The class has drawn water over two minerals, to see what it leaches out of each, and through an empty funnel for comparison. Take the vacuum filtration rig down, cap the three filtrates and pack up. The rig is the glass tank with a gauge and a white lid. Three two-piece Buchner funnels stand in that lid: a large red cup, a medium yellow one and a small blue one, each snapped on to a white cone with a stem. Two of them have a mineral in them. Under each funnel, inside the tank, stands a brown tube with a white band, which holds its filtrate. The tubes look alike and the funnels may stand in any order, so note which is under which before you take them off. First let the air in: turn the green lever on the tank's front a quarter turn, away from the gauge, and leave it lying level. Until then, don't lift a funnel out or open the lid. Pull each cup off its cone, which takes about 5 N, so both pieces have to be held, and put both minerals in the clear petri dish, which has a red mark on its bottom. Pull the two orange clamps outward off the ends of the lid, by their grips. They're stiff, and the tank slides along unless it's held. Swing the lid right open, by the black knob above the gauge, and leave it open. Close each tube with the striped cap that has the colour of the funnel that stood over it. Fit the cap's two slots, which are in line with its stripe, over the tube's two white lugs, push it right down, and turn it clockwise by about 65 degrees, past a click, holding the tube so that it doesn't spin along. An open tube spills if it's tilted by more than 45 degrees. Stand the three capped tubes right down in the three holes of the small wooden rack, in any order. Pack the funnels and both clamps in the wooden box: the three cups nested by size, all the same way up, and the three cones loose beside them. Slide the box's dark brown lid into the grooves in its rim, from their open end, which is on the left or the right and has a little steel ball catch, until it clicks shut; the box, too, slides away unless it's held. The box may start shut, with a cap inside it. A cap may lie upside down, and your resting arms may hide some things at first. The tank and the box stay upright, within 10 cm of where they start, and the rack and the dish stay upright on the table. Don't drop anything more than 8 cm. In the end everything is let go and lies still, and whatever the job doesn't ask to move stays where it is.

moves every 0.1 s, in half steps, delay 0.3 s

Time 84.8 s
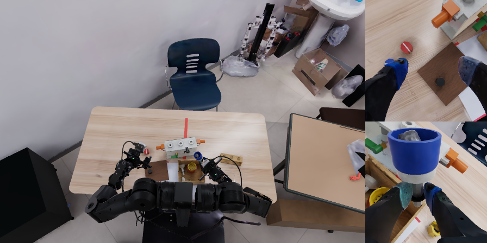C560 R528798362445533577572471563014e588748291 L454789364535571561587500451059e420736283

R552518491499500488490
R549518489499500488490
R559518487499498486490
R575526484499498480490
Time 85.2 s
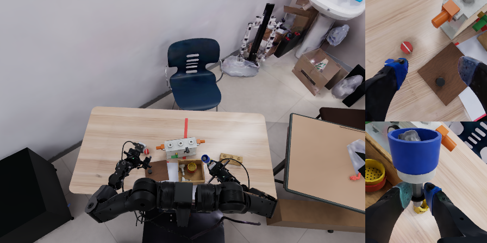C560 R539802360448538577568465564014e591743289 L454789364535571561587500451059e420736283

R553518489499500486490
R551518489499500488490
R561518487499498486490
R577526484497500480490
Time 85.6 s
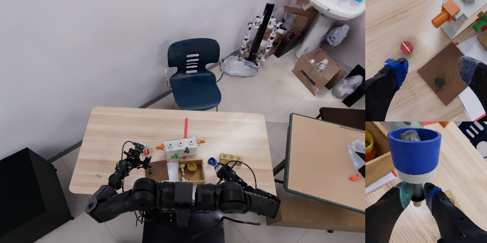C560 R550806357451543576564458565014e594740289 L454789364535571561587500451059e420736283

R553518487499500486490e501496490
R549518487499500488490e499500490
R561520487499500486490
R575524484497500482490
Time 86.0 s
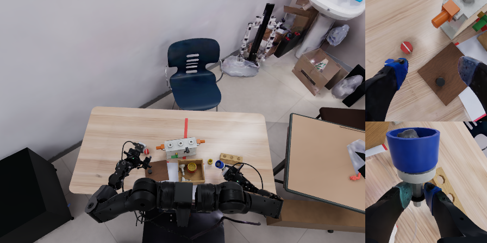C560 R561809355455548575558452565014e595738288 L454789364535571561587500451059e420736283

R553516487499500488490
R547514489499500490490
R545516489499498490490
R548516491499500488490
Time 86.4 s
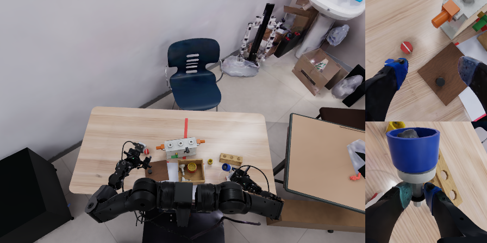C560 R572813352460552575553447566014e595737287 L454789364535571561587500451059e420736283

R536510496500500492490
R528506498500500494490
R522506499
R518504499500500496490
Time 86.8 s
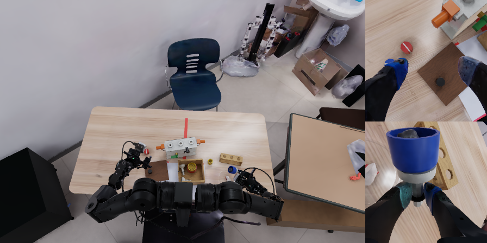C560 R581816350463555574549443566014e595738287 L454789364535571561587500451059e420736283

R516504499
R516504499502500496490
R516504501
R514504499500500496490
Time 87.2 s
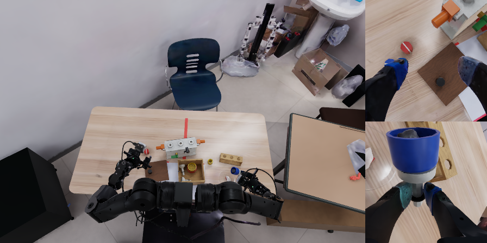C560 R585817349464557574546442567014e594738288 L454789364535571561587500451059e420736283

R512502501
R508500504
R506500504
R502498504
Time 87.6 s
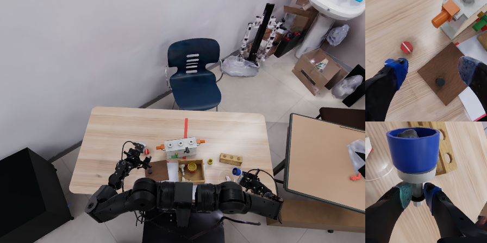C560 R587818348465558574545441567014e594739288 L454789364535571561587500451059e420736283

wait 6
R498500498500500496490
R496502496500500494490
R494504494499500484490
R495508490497500474490
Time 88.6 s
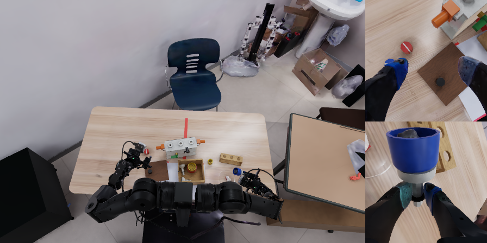C560 R588818349466558574544440567014e594739288 L454789364535571561587500451059e420736283

R494508492496498468490
R496508494496498464490
R496508496498498464490
R494508496498500464490
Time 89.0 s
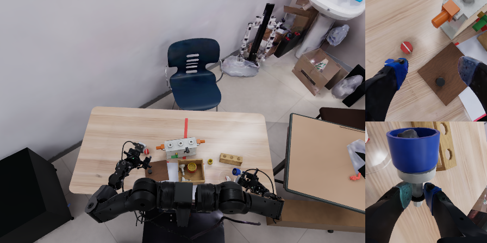C560 R588819348476563574536435567014e595737287 L454789364535571561587500451059e420736283

R494510496496500464490
R492506500498500464490
R492502504500500466490
R486500503498500468490
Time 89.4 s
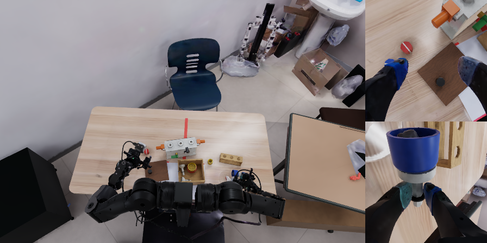C560 R589822347494569572517430569014e596735287 L454789364535571561587500451059e420736283

R486496503498500470490
R486492503498500472490
R488490503498500472490
R488490503498500472490
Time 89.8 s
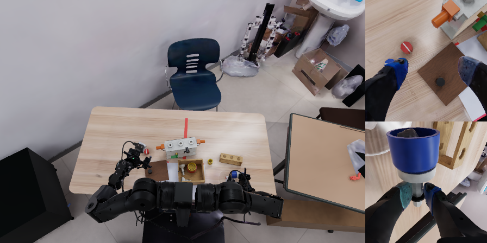C560 R589823347512570571498429570014e595737288 L454789364535571561587500451059e420736283

R486488503500500472490
R486486503500498472490
R484484503498498472490
R486482503498500472490
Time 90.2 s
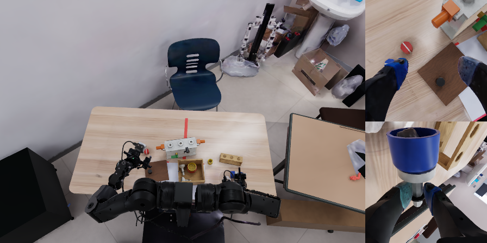C560 R588821347527567569484432572014e594740289 L454789364535571561587500451059e420736283

R484482503501500474490e484524493
R486484501501500474490e482524493
R490488499499502482490
R492492498499502488490
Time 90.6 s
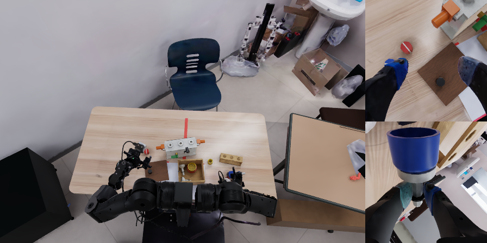C560 R586819348539561569469438572014e591743289 L454789364535571561587500451059e420736283

R496492500502500494490
R498496502
hold
hold
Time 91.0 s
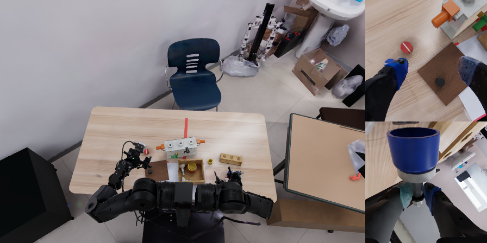C560 R584817348547556568463443573013e589747289 L454789364535571561587500451059e420736283

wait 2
R500492500500500506490 L514498497500504496500
R500486500501500510490 L526496493500508494500
R500476498501500522490 L549488485499516490500
R498470496502500530490 L569484480501522486500
R500476498501500520490 L553486487501518488500
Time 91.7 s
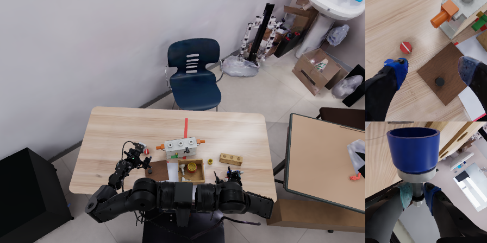C560 R584816348546556569463442572013e590745289 L454789363536571561586499450059e420736283

R492480498499500522490 L553486487501518488500
R484478497498500530490 L565482482501520486500
R490474499499500524490 L567482482501520486500
R478480501497498524490 L567482482501522486500
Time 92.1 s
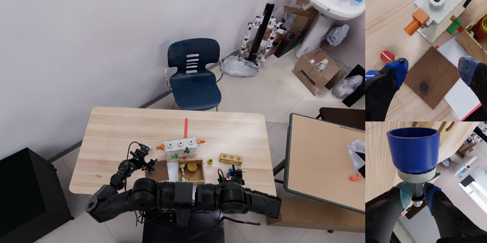C560 R584811348536562569472436572013e595738288 L464787360548569555579494439059e420737283

R462486498494496528490 L571482480499524484500
R464484502495494526490 L565482482499522486500
R458488502493494526490 L565482484501520486500
R454488503491494527490 L571480482501522484500
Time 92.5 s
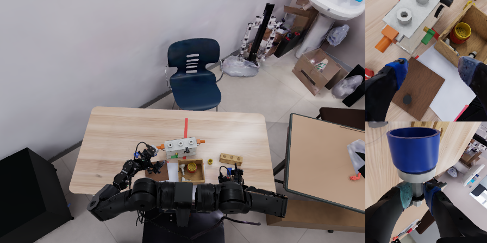C560 R580807348524569568484434573013e598731288 L476785356561564547569487428059e421739285

R454488505491494525490 L567482480501522486500
R456486508493496524490 L565480482501522486500
R450486507491494527490 L571480480501524486500
R454486507493494524490 L563482484501520486500
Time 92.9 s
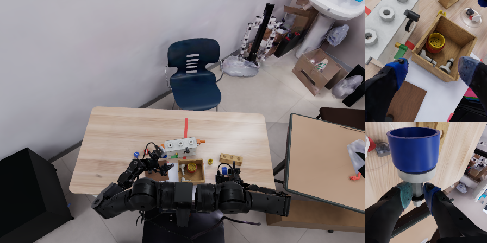C560 R571805348508576564493436577013e599727289 L489782352573558537556481419059e424744288

R450486507494494528490 L563486486501518486500
R440484507490492533490 L567490488501518488500e522524535
R432480508490492537490 L552496493500514492500e516516533
R430478510490492539490 L530502502502506498500
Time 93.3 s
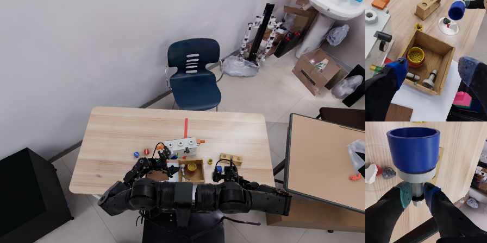C560 R562803348492580560501440580013e599726290 L502780348582551525542477412059e427749292

R428482508488492539490 L512502507
R432482510490492537490 L506502504
R438482509490494535490 L500502504
R446484509490496531490e488534499 Le493492510
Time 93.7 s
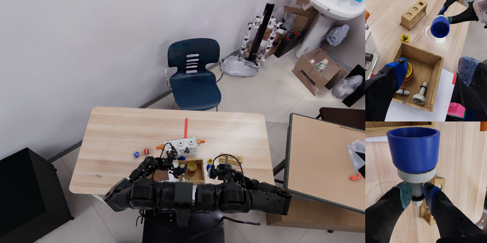C560 R548799348468580551510449586013e599728291 L510779347587546518533474409059e430753296

R461488510493496524490e488530497 Le491490513
R468492504493498520490
R474498499493498516490
R474494503495498516490
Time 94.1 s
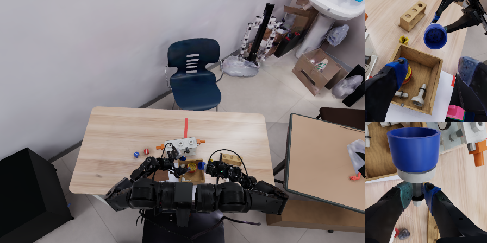C560 R536795350448573544516458589013e597733291 L511779347587546518533474409059e431753297

R480494505497498512490
R482494503497498510490
R486494503498500508490
R488496503499500510490 Le491490511
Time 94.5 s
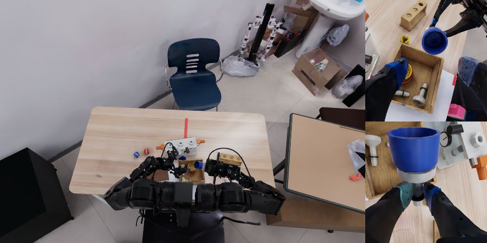C560 R531795350440569539518464591013e596736292 L511779347587546519533475409059e430752297

R486496503497500510490 Le491490511
R484496503497500510490
R488496503498498506490
R496498502
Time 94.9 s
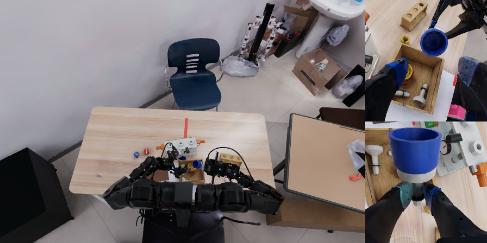C560 R528794350435566538519466592013e595738292 L511779347586547519533475409059e429751298

hold
hold
hold
hold
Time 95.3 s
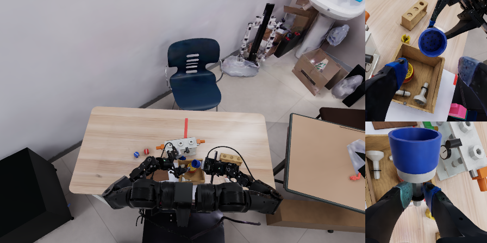C560 R526793350434565537519467592013e594739293 L511779347586547519533475409059e429751299

L510506501
L522512503502500498500
L528514504
L526514505
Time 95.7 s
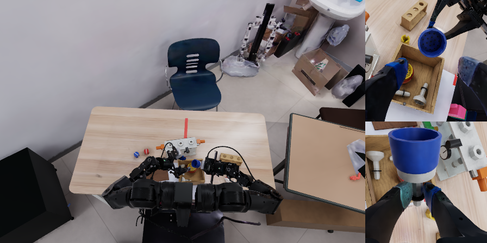C560 R526793350433565537519467593013e594739293 L511780347586547519533475409059e429751299

L520512507
L516510505
L514508503502500500500
L510506501
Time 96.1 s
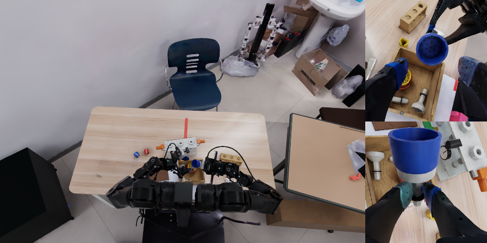C560 R526793350433565537519468593013e594739293 L516782348587545519533474409059e432754300

L510508501
L512508505
L512506505e505502512
L508504504e501498510
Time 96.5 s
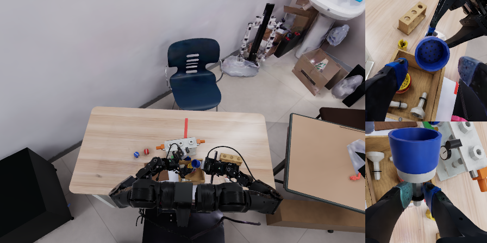C560 R526793350433565537519468593013e594739293 L518783348587545519533474409059e434756301

L504502502
L500502502502500500469
L500502502502500500469
L500502500500500502481
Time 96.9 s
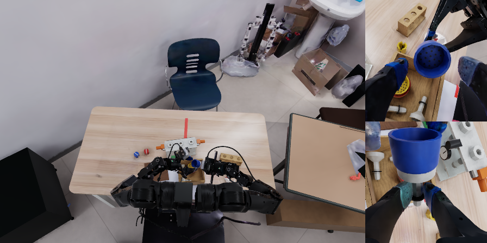C560 R526793350433565537519468593013e594739293 L520784348587545519533474409059e435756302

L500504498500500502487
L500502500500500502487
L500502500502500502487
hold
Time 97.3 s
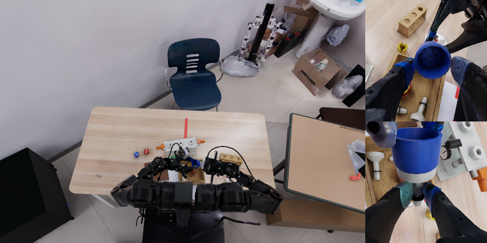C560 R526793351433565537519468593013e594739293 L520784349588544519533474409042e435756302

hold
hold
hold
R502502500 L496498500
R504504500 L492494500
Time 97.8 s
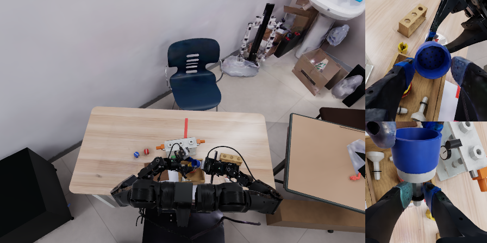C560 R526793351433565537519468593013e594739293 L520784349587544519533475409042e435756302

R508508500 L490490499
R510510501 L488490497
R514514501 L488490497
R518516501500502494490 L490492499
R524520503500504492490 L490492499
R528524504499504490490 L488490501
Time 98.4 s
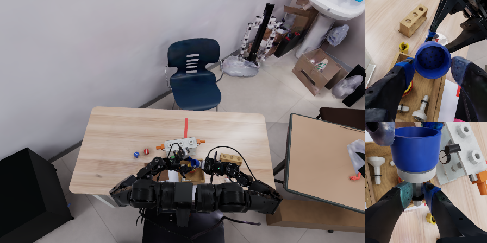C560 R525792350430561536520468593013e594739293 L519783349587545520533476409042e434755302

R522518501498504492490e504490506 L492494500
R508508498e504492506 L502492496
R504504500 L504492494498502494490
R504502504 L504492494496502494490
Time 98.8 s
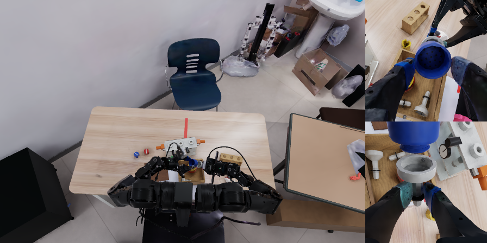C560 R528794351432563537520468593013e594739293 L517782349586546520534477409042e433754302

R504502502 L504492496
R504502502 L504492498
L502496498
L502496498
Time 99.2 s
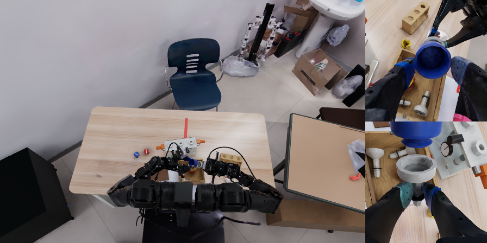C560 R528795350432564536520468593013e595738293 L517782349586546520534476409042e433754302

hold
hold
hold
hold
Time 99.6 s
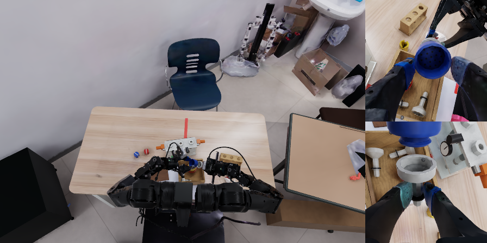C560 R528795351432564536520468593013e595738293 L517781349587545519533475409042e433754302

R506500500498504502490 L500504502500496504490
R512498499496508502490 L500510504498494508490
R526500495492518504490 L502518506495486516490
R534498490488526507490 L502526508491480525490
R539498486484530507490 L508526506491480527490
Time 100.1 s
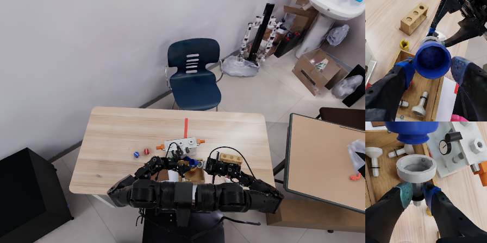C560 R529795351433564537522469592013e595737293 L517782349586546520535475410042e433754302

R539496486484530507490 L509526510491480527490
R541498486484530507490 L509526512493478526490
R539496486484532507490 L507526512494478528490
R539496486484532509490 L509526512492478529490
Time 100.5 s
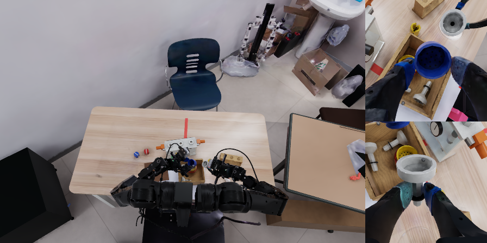C560 R537795350439565545541478588013e597732291 L516788351573563528552476418042e436757303

R537494486484530509490 L509526514491478527490
R537496488486528509490 L507528514492478529490
R533494488488526509490 L505530514492476529490
R524498491490520505490 L507530516492478529490
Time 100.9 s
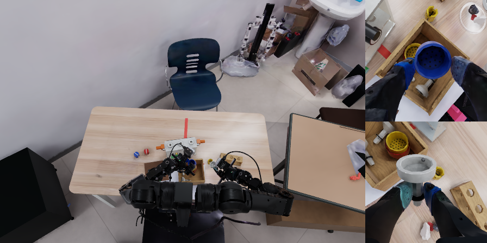C560 R547795349448568551562490577013e600724289 L516794352553578533569483430042e444761306

R512498491492512504490 L505534514490480529490
R500498494496504504490 L505536512491488521490
R496498496 L502534508493494514490
R494498496 L498530504495494510490
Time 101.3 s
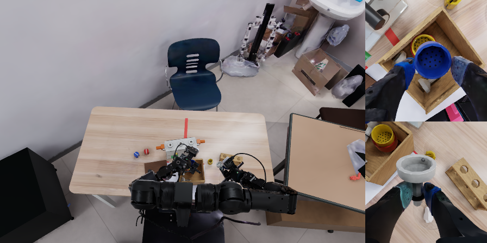C560 R554794348455570555575498566013e601717290 L516800354530589533582494443042e454763312

R494498496 L500520504496496508490
R494498496 L500516504
R492498496 L500514506500500504490
R494500496 L500516504
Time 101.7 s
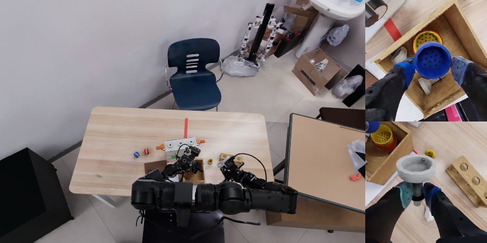C560 R555794348455571555576499565013e601717290 L517807355521594529585498447042e459764314

L502516502498500502490
L502512500
L504510500
L504508500
